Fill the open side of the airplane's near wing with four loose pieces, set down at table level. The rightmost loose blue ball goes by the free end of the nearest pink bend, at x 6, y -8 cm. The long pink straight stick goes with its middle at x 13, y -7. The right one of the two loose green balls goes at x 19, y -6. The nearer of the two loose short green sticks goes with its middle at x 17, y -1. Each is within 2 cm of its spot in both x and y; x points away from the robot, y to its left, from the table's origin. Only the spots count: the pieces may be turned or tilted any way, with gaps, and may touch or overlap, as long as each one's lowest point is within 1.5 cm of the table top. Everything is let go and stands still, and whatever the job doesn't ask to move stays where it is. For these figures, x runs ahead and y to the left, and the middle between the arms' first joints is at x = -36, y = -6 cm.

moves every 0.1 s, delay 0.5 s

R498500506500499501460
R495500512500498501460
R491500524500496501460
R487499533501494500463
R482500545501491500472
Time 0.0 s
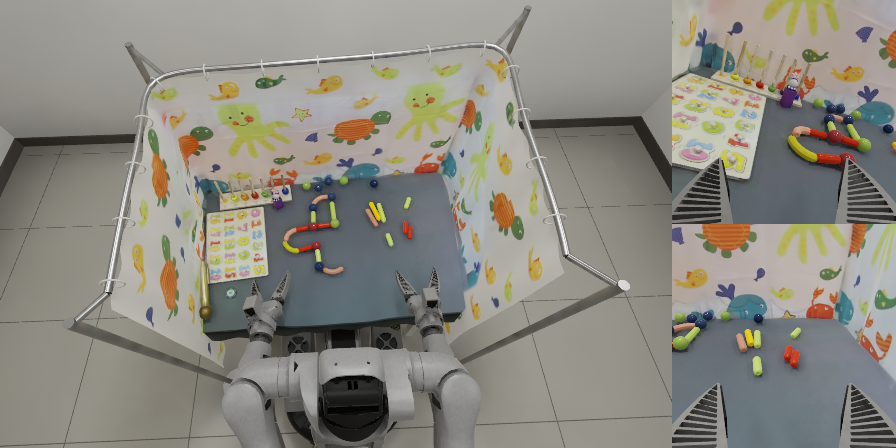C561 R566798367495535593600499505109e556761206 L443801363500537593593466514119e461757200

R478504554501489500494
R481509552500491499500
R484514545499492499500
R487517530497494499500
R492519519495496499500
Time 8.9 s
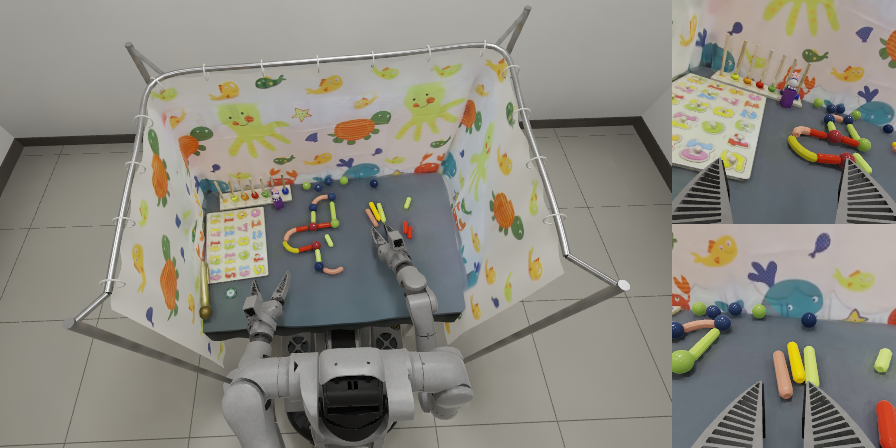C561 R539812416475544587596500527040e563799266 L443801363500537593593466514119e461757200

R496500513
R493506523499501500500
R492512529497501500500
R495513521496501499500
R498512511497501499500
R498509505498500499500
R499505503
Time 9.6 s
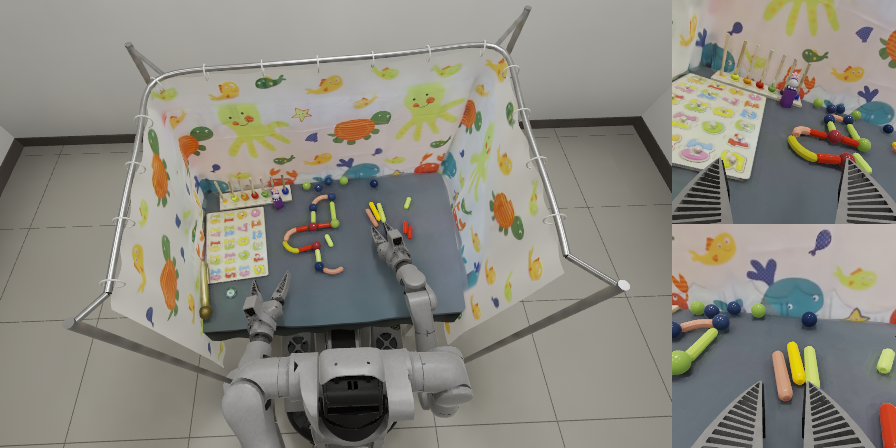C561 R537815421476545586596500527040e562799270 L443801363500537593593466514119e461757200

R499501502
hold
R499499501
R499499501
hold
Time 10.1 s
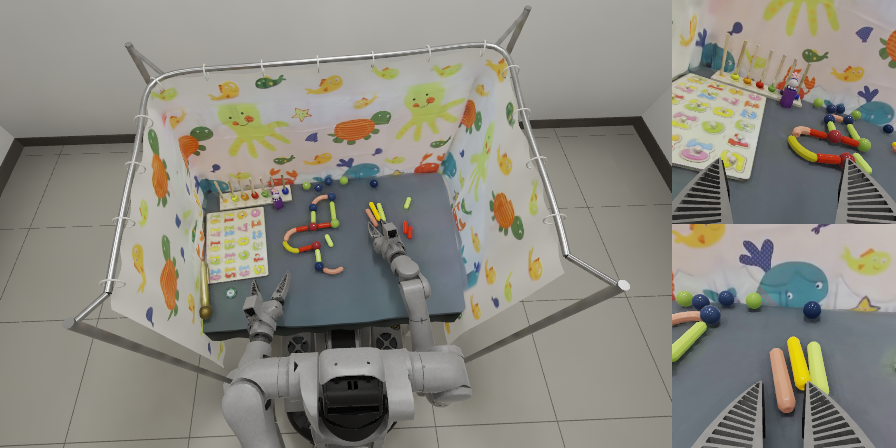C561 R536820425477549584596501526040e560800277 L443801363500537593593466514119e461757200

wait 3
R500500500499500500467
R500501500499500500467
R500501500500500500486
R500501500500500500490
R499500500500500500490
R500500499500500500490
R499495499501500500490
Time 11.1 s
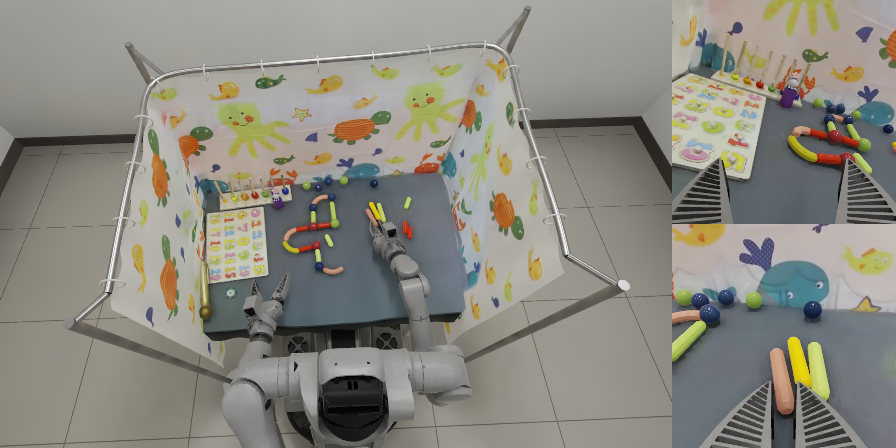C561 R536820425477549584596500526017e560800277 L443801363500537593593466514119e461757200

R499490498502500501490
R492486490503500501490
R485482483505499501490
R474485471504498501490
R469491463502499501490
R464497458501499501490
R463500456500498501490
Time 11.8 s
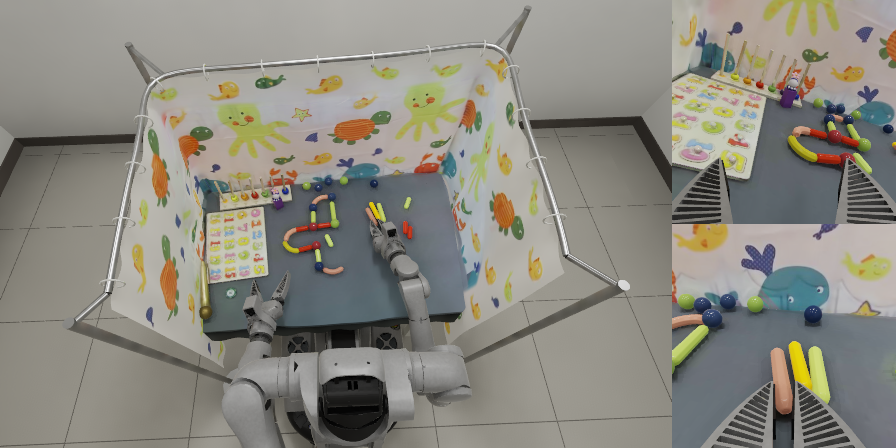C561 R534815423476546586596500527017e559799272 L443801363500537593593466514119e461757200

R465505456
R467508458498499500490
R473513466496499499490
R480516474496499499490
R490518484496499499490
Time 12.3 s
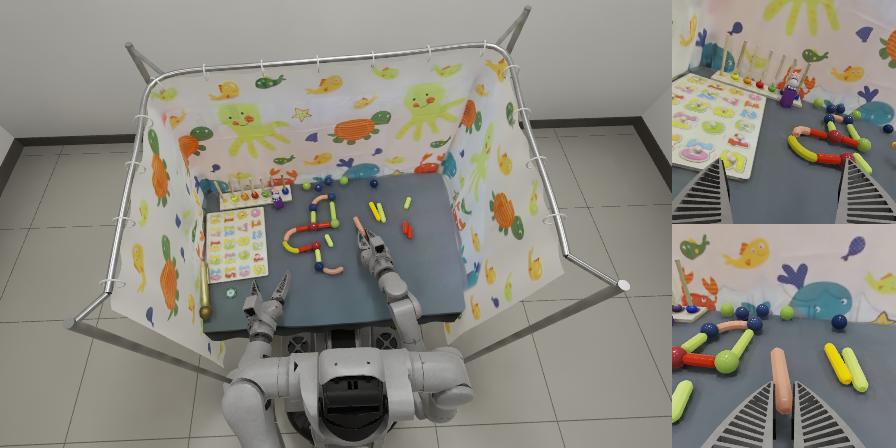C561 R519812406473543586595500530017e557797257 L443801363500537593593466514119e461757200

R495517491496500499490
R499511497
R499507498
R500503499
hold
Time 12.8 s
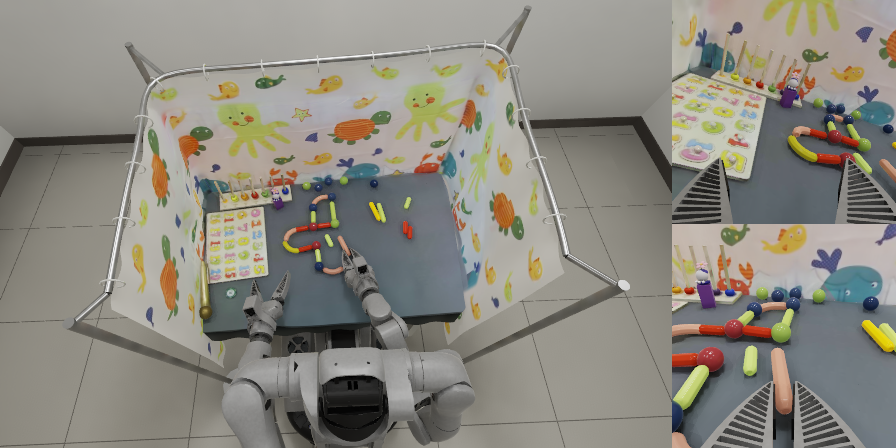C561 R507817390472547584595500532017e556793244 L443801363500537593593466514119e461757200

hold
hold
hold
R500501500500500500539
R500500500500500500539
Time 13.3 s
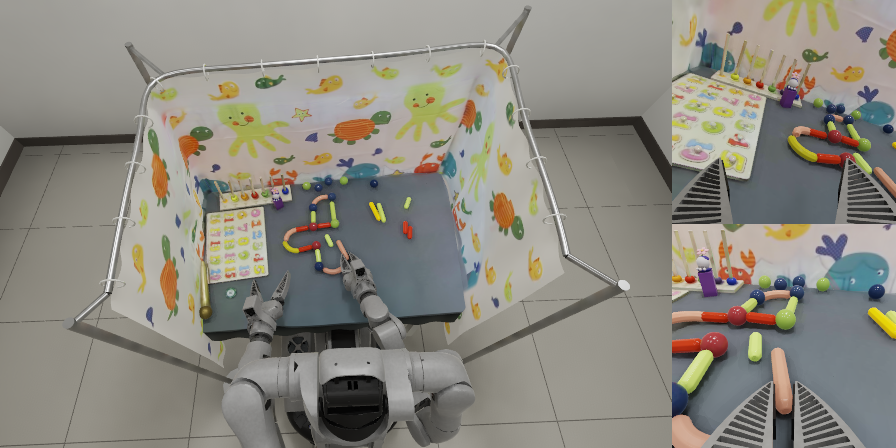C561 R507820389473549583595500531017e555793243 L443801363500537593593466514119e461757200

R501493502501500501527
R502486504503500501505
R508481515504501501500
R514478526505502501500
R520479543505503501500
R524485554504503501500
R527490560502504501500
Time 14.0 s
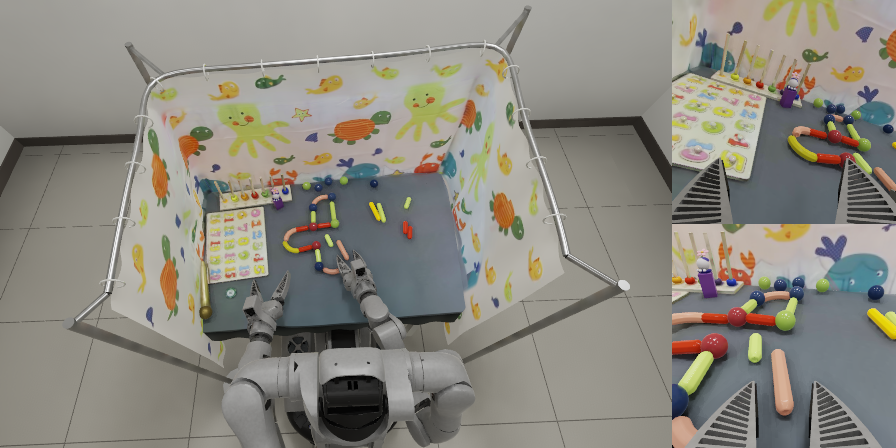C561 R507817390473547584595500531054e554794247 L443801363500537593593466514119e461757200

R527493562501504501500
R527493563501504501500
R528493563501504500500
R527493563501504500500
R527493563501505501500
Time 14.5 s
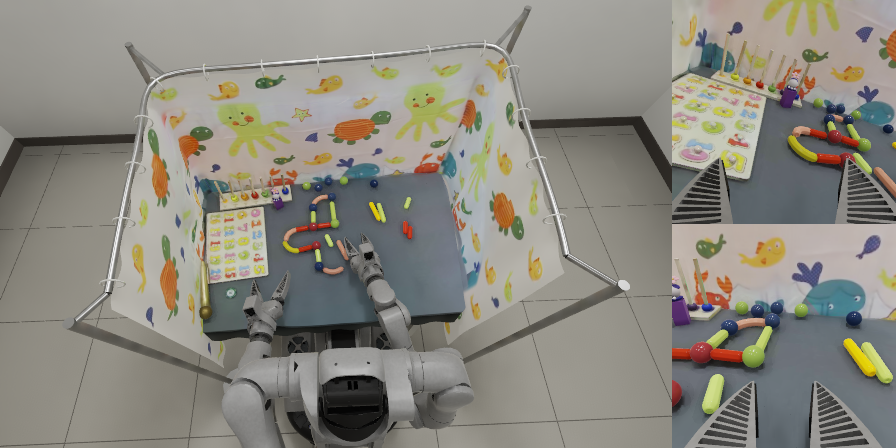C561 R518812414477543588597500525054e552797263 L443801363500537593593466514119e461757200

R524491558502504501500
R521490552502503501500
R517490541
R513490532501502500500
R510492524
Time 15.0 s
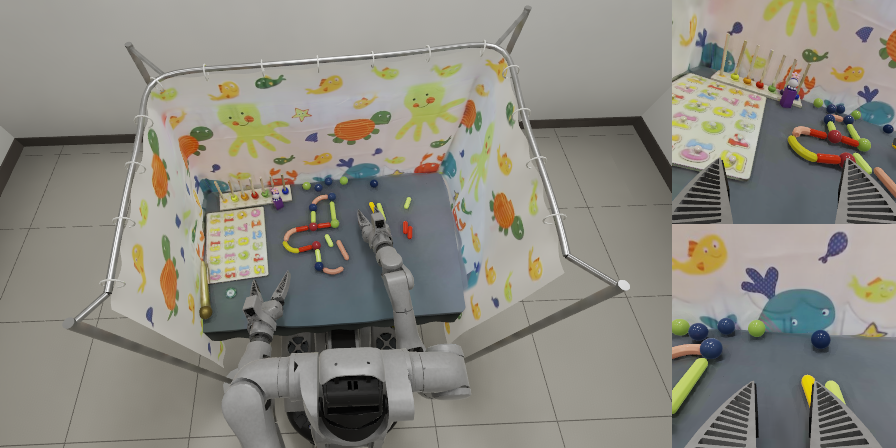C561 R531813441484543589598500518054e550797287 L443801363500537593593466514119e461757200

R509492519
R506493511
R503493506
R501495503
R501495503
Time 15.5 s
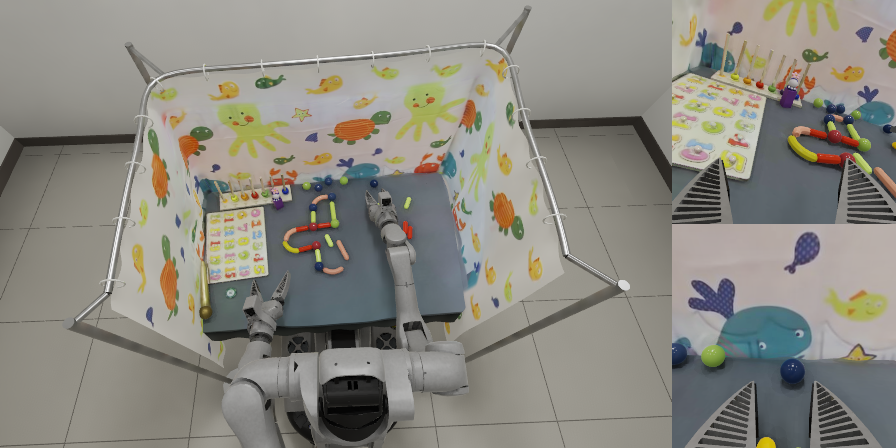C561 R537812460488543589599500514054e549793303 L443801363500537593593466514119e461757200

R501495503
R501495502
R501496502
R501497501
R501498501
hold
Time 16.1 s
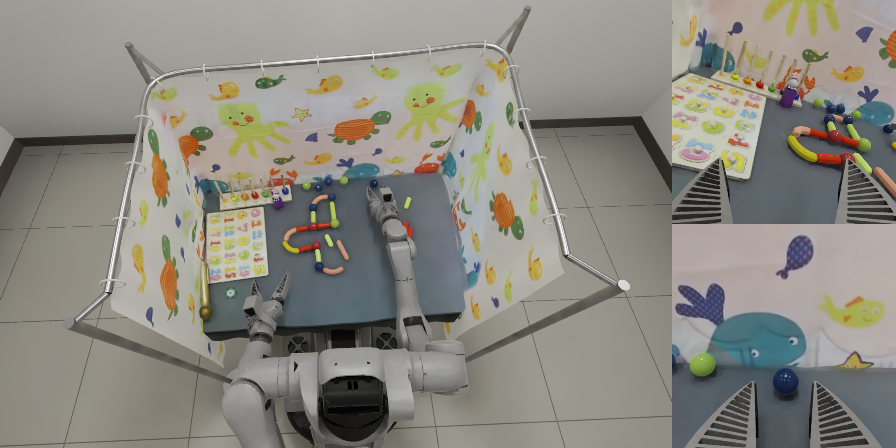C561 R538811462488542590599500514054e549792306 L443801363500537593593466514119e461757200

hold
hold
hold
R499501507
R499502514
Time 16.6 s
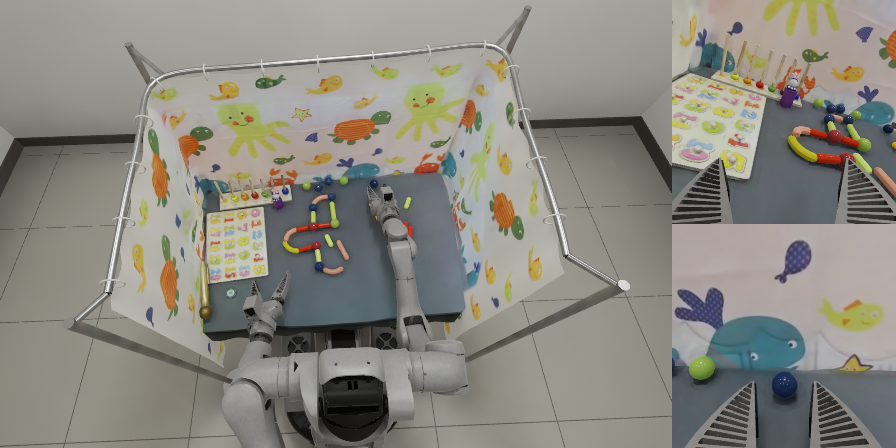C561 R538810463488542590599500514054e549791308 L443801363500537593593466514119e461757200

R498509523498501500500
R496517528495501500500
R497517520495500500500
R499513511496500500500
R499510504
R499506501498500500500
R499503500
R499503499
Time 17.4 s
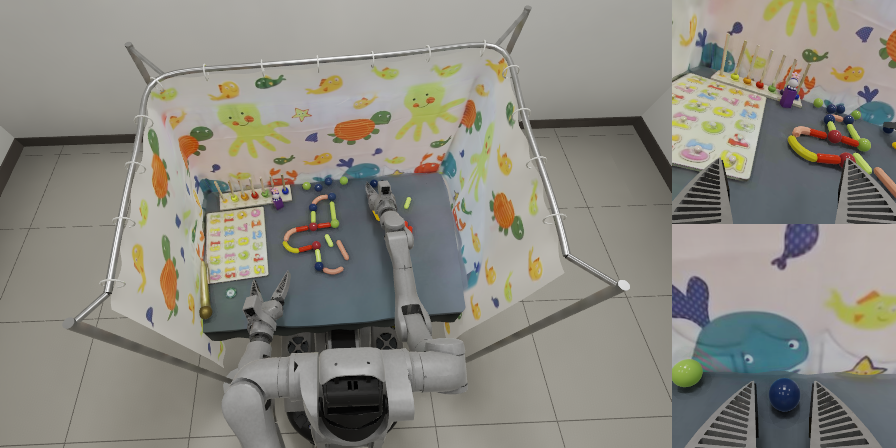C561 R537817472488547587599500513054e548787315 L443801363500537593593466514119e461757200

R499504498
R499504498
R499504498
R499504498
R500503498
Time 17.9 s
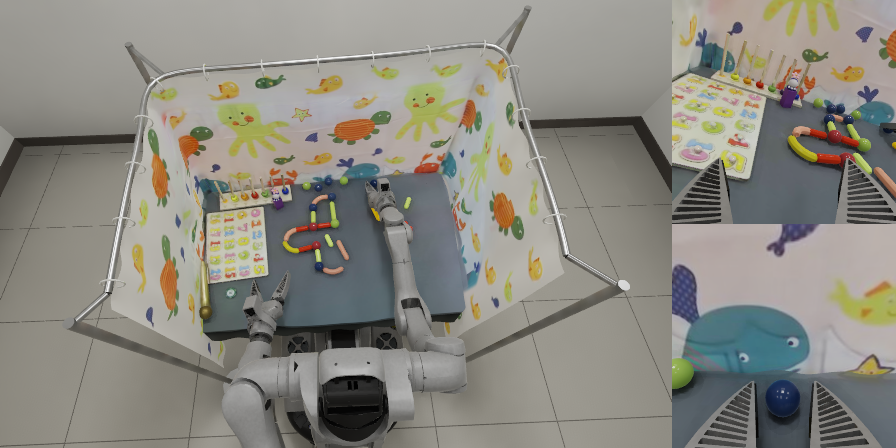C561 R537818473489548587599500513054e548785318 L443801363500537593593466514119e461757200

hold
hold
hold
hold
R500501500500500500466
R500501500500500500466
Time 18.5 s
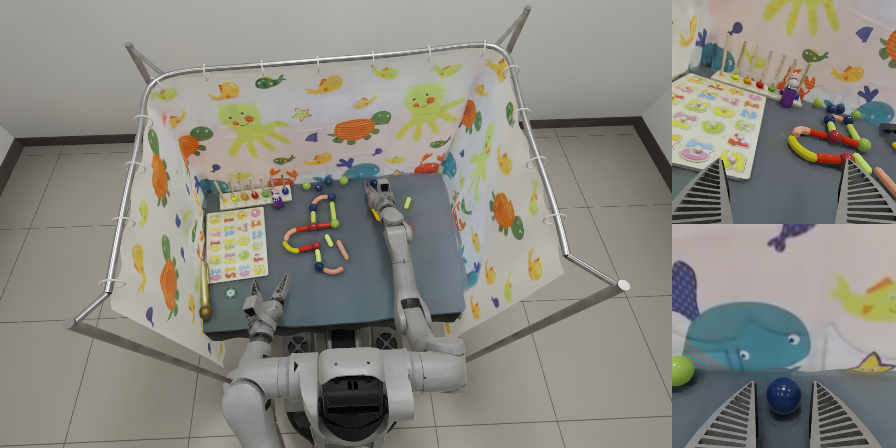C561 R537819473489549586599500513054e548785318 L443801363500537593593466514119e461757200

R500501500500500500485
R500502500500500500488
R500501500500500500488
R500500500500500500488
R499494498502500500490
R499488496503499500490
R494484485504496500490
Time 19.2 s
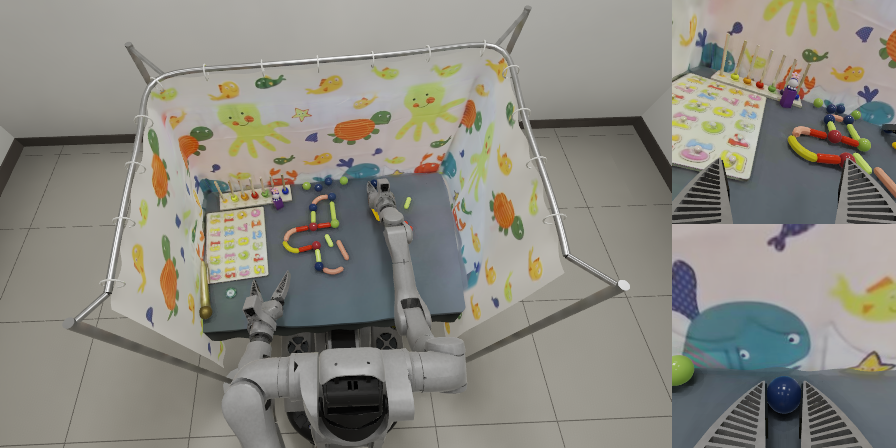C561 R537819473488549586599500513033e548786317 L443801363500537593593466514119e461757200

R490482473505494500490
R484491455503491500490
R480496442501488500490
R479502435500486499490
R479505433499486499490
R479507431499486499490
R479506432499486499490
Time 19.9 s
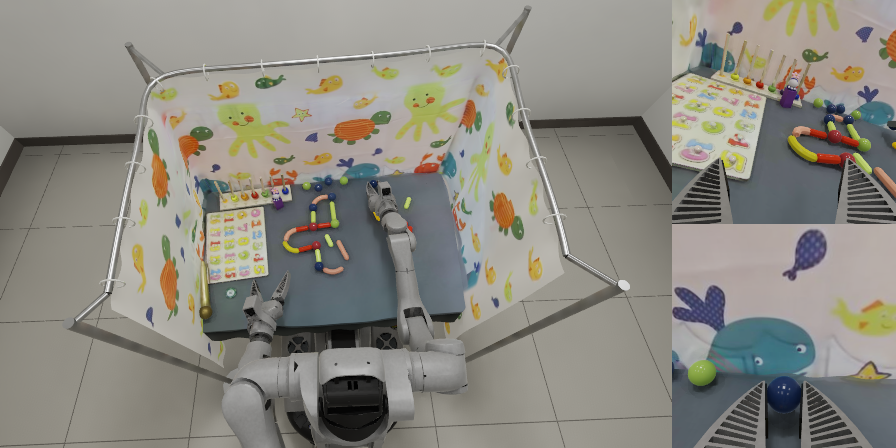C561 R533811460479542588597501523033e554792305 L443801363500537593593466514119e461757200

R481505432499486499490
R480505432499486499490
R479504433500486499490
R478502433500486499490
R479504435500486499490
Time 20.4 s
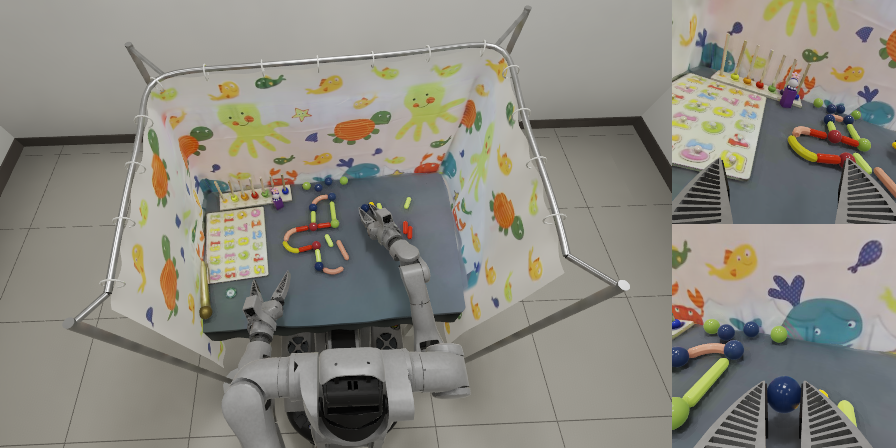C561 R523810426457542580588501547033e567798282 L443801363500537593593466514119e461757200

R479507436499486499490
R483512447498489498490
R486515458497491497490
R491515474498494497490
R495514486498497497490
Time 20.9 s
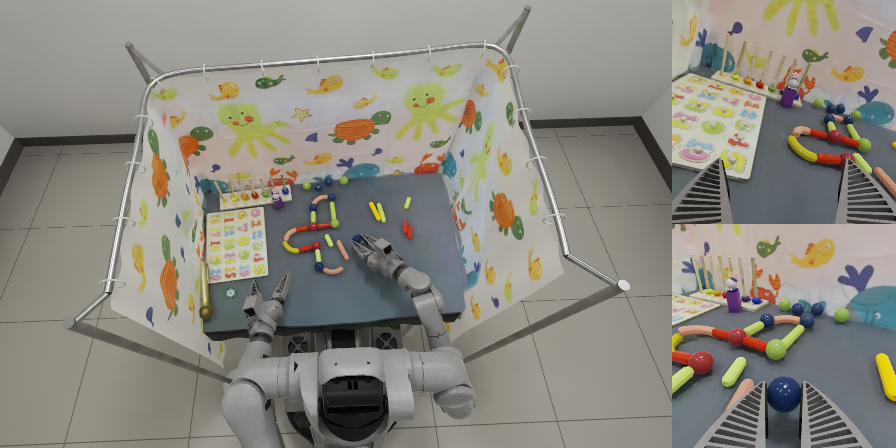C561 R515811396441543569576500565033e578797263 L443801363500537593593466514119e461757200

R496510493
R499507497
R500504499
hold
hold
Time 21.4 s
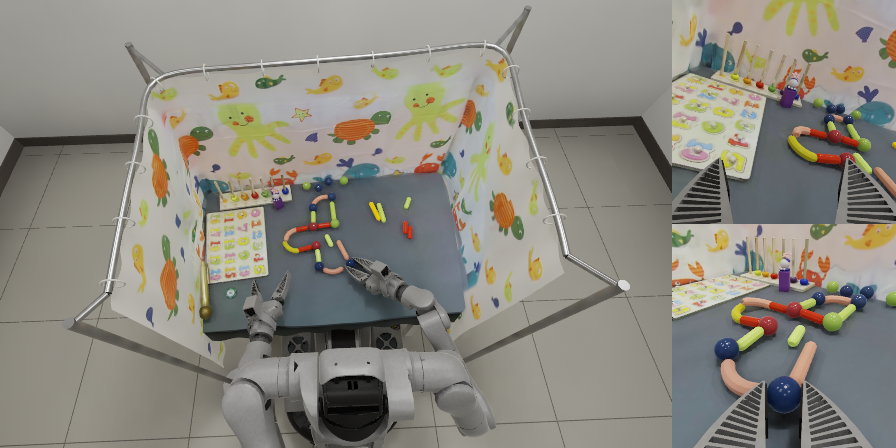C561 R510818378434548559567500574033e586793251 L443801363500537593593466514119e461757200

hold
R498501499
hold
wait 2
R500500499499500499523
R500500499500500500523
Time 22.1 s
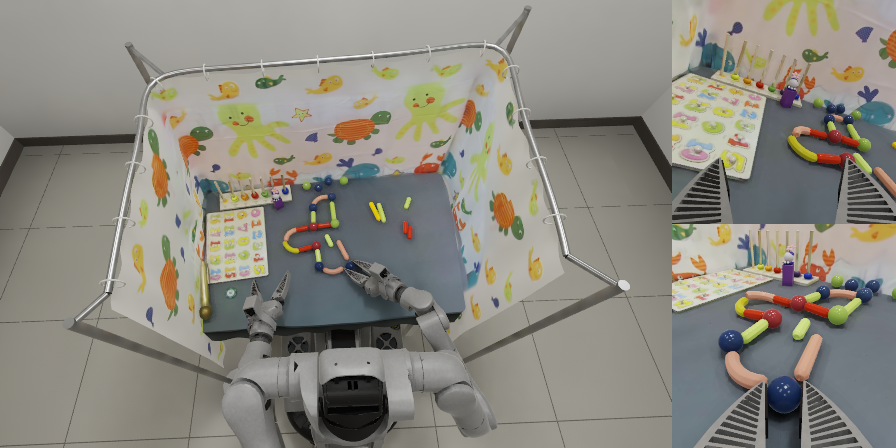C561 R510819378435548558567500575033e586792250 L443801363500537593593466514119e461757200

R500493502501500501516
R500486505503501502500
R500479516504503503500
R500475526504506504500
R500477545504510504500
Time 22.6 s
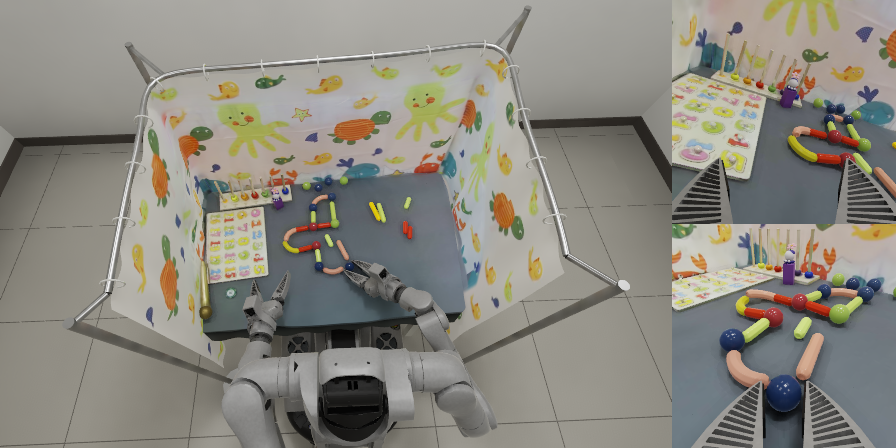C561 R510819377435549558567500575053e586793251 L443801363500537593593466514119e461757200

R499482556503512503500
R501488565502514502500
R501491567501515501500
R500492567501515501500
R500492567501514501500
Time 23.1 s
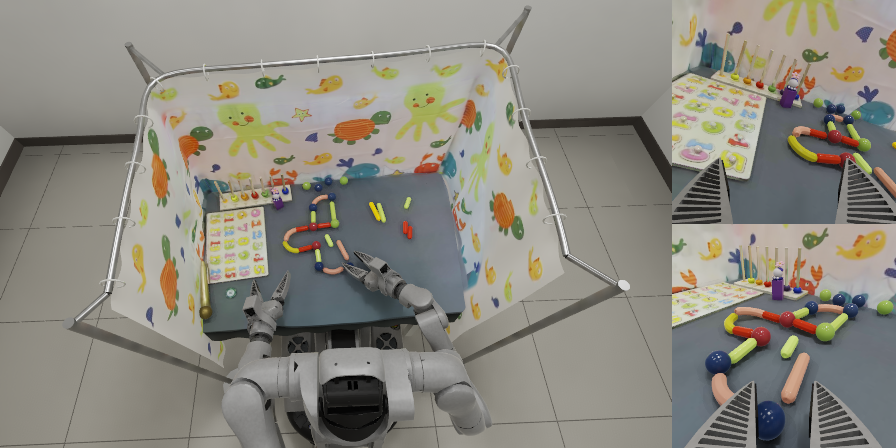C561 R509812390439542567574500567054e578796258 L443801363500537593593466514119e461757200

R499493566501514501500
R499492566501514501500
R497492566501514501500
R496489567501514501500
R494489560501512501500
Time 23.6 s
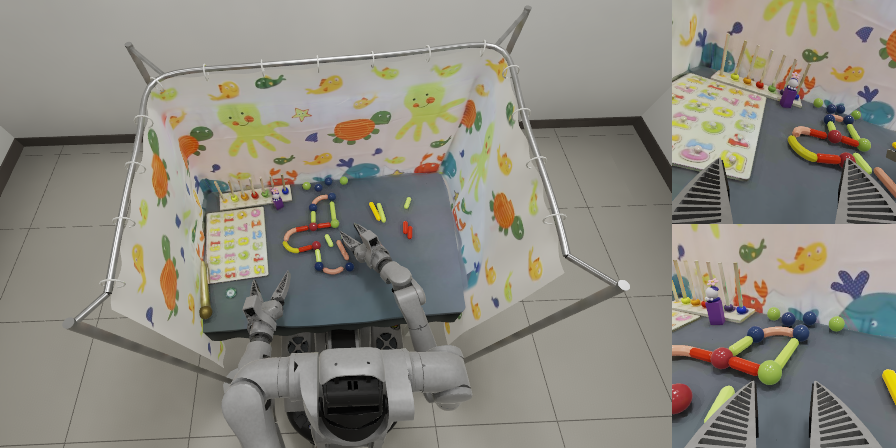C561 R509811419456541580588500548054e562799276 L443801363500537593593466514119e461757200

R494488554502510501500
R497490543502508501500
R499490534501507501500
R500494523500505501500e499490521
R499496517500503501500e505494517
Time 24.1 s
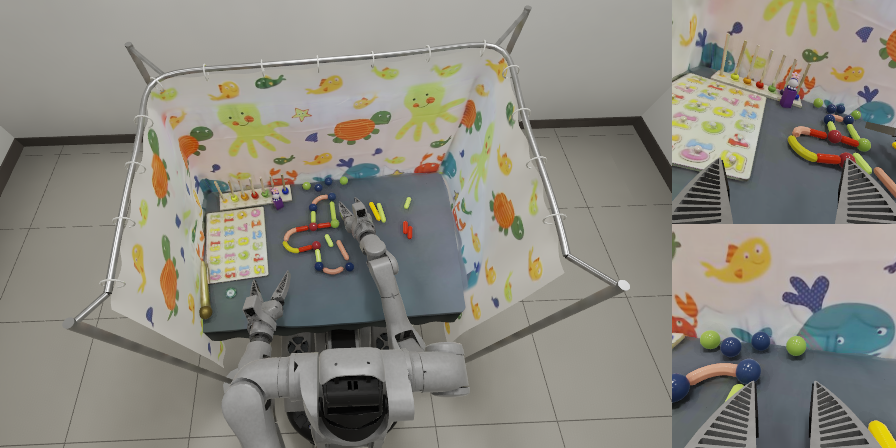C561 R508812450478542588597499525054e543793296 L443801363500537593593466514119e461757200

R502496510
R501494505
R499495502
R499495502
R499495502
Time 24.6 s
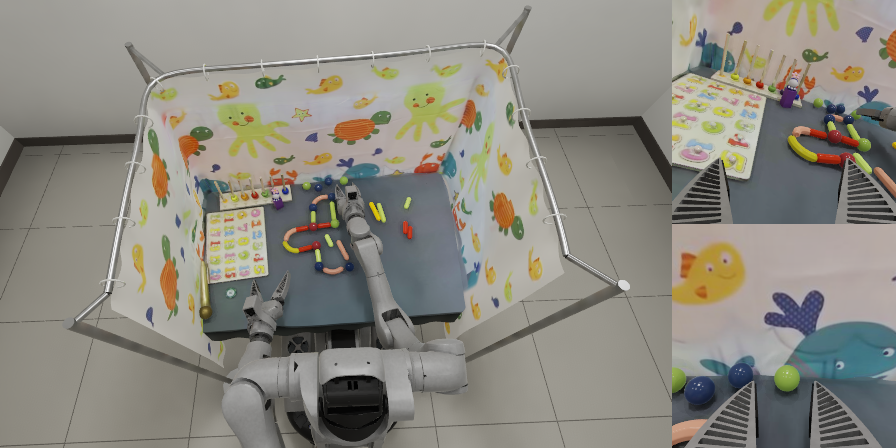C561 R507812465487542590599500514054e535786308 L443801363500537593593466514119e461757200

R499495502
R499497501
R500498501
hold
hold
hold
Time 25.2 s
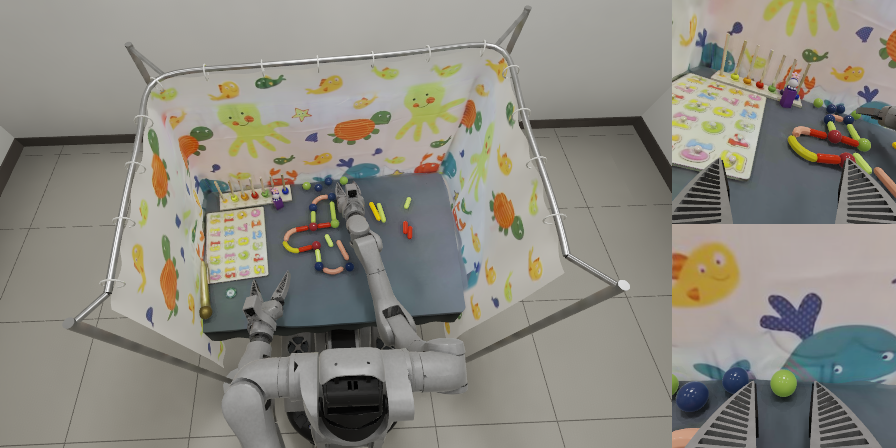C561 R507811466488542590599500514054e536785310 L443801363500537593593466514119e461757200

hold
R499501507
R498501515
R498509523497500500500
R498516529495500500500
R498516521495500500500e505483527
R498512510496500500500e507490517
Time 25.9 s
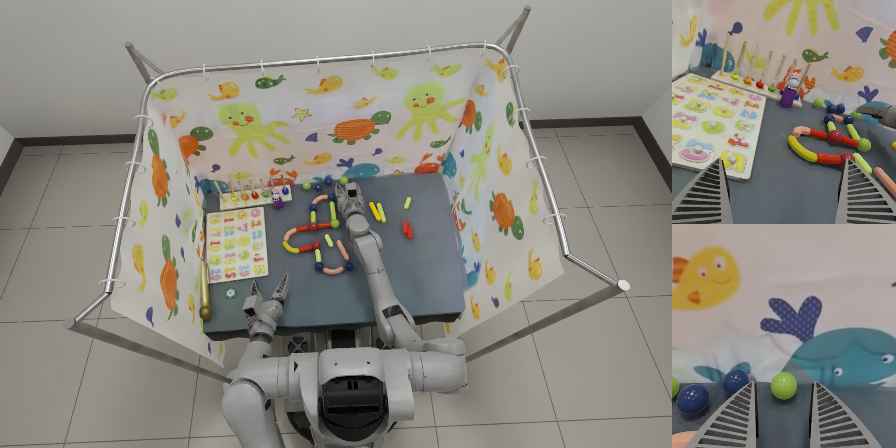C561 R506811467487542590599500514054e536784312 L443801363500537593593466514119e461757200

R504509505
R502506502
R500503500
hold
hold
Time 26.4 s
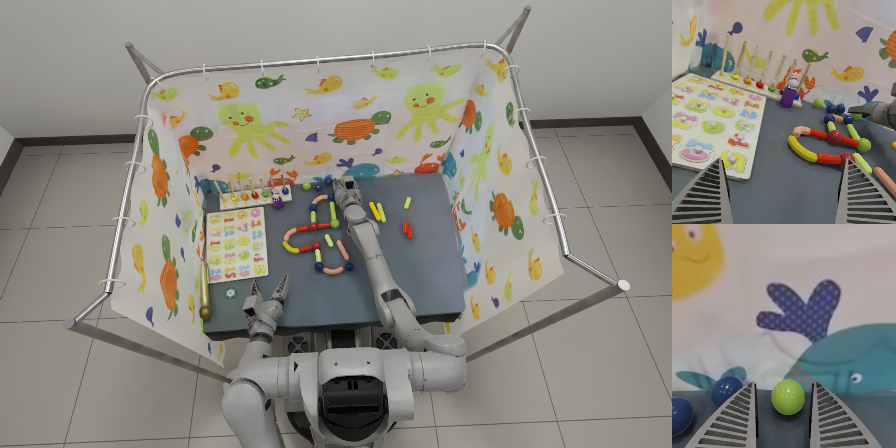C561 R505818476488548587599501514054e536778321 L443801363500537593593466514119e461757200

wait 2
R500502499499500500466
R500502499499500500466
R500502500499500500485
R500502500499500500488
R500501499499500500488
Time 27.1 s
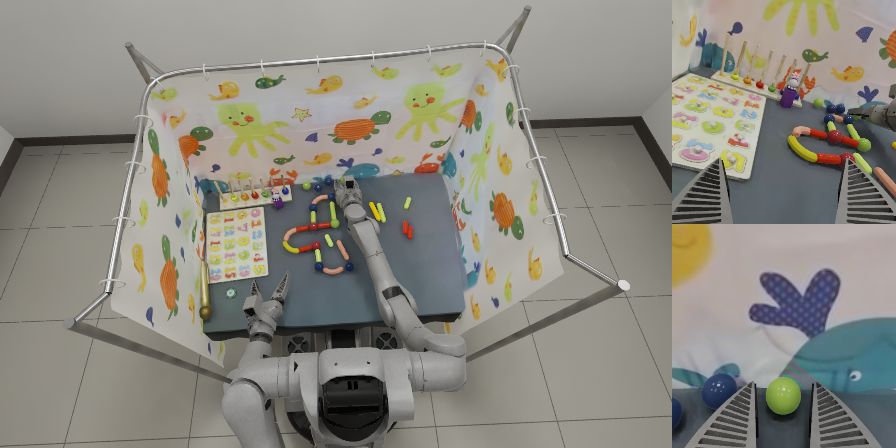C561 R505819477488548587599500514045e536777323 L443801363500537593593466514119e461757200

R500500499499500500488e508502502
R500495498501500500490e510505500
R504489499503500499490
R502482488505499500490
R498480477506498500490
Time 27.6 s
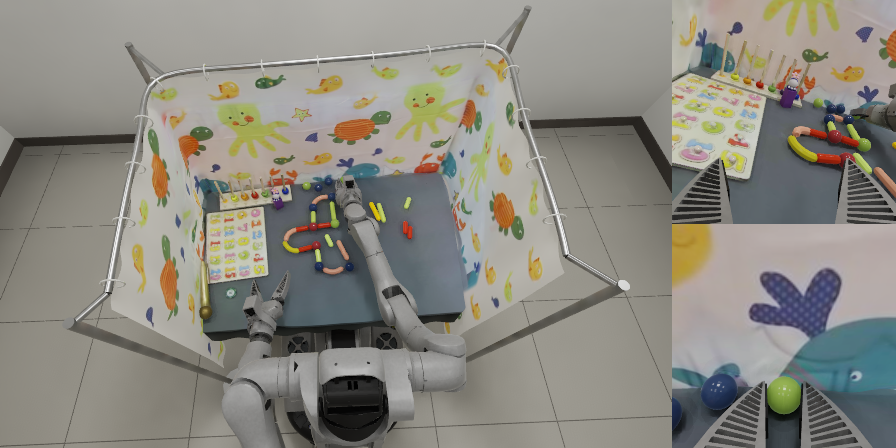C561 R505819477488549586599500514033e537778322 L443801363500537593593466514119e461757200

R497486458505496500490
R497491445503495500490
R496500436501494500490
R494505432500494500490
R494509430499494499490
